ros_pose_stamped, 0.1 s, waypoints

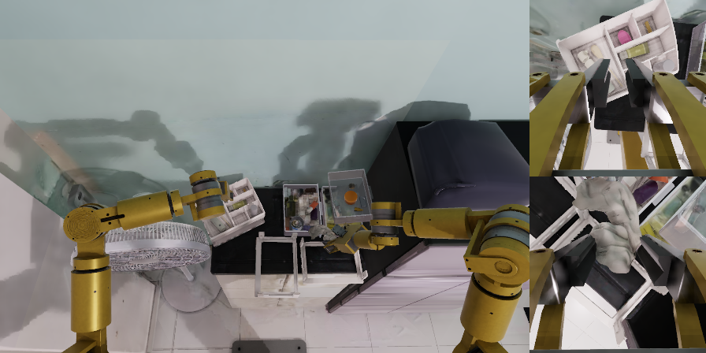R 442 -202 154, 34 14 -93, 69 -71 15, 44. L 547 186 253, 31 0 -95, 8 -100 3, 17. Camera 57 56 1273, 50 -2 -87, -1 -100 1
right_pose: {position: {x: 0.4423, y: -0.2015, z: 0.1541}, orientation: {x: 0.904, y: 0.383, z: 0.190, w: 0.001}}
right_gripper: {position: 0.0438}
left_pose: {position: {x: 0.5474, y: 0.1861, z: 0.2529}, orientation: {x: 0.987, y: 0.041, z: 0.155, w: 0.008}}
left_gripper: {position: 0.0167}

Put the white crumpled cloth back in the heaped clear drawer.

right_pose: {position: {x: 0.5252, y: -0.1583, z: 0.1524}, orientation: {x: 0.950, y: 0.232, z: 0.207, w: 0.035}}
right_gripper: {position: 0.0395}
left_pose: {position: {x: 0.5471, y: 0.1864, z: 0.2533}, orientation: {x: 0.987, y: 0.040, z: 0.153, w: 0.008}}
left_gripper: {position: 0.0162}
